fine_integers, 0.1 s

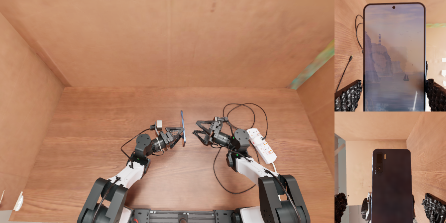R 368 -68 222, 44 90 -2, -3 0 -100, 93. L 344 12 213, 47 -88 -7, 2 -6 100, 75. Camera 70 56 934, 47 2 -88, 1 -100 -2
36781,-6831,22241,-15492,3852,-3374,9280,34440,1170,21346,16045,3889,3777,7545

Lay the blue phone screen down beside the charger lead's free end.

37427,-5843,22545,-15445,3789,-3321,9280,33439,906,22480,15583,3490,3127,3499
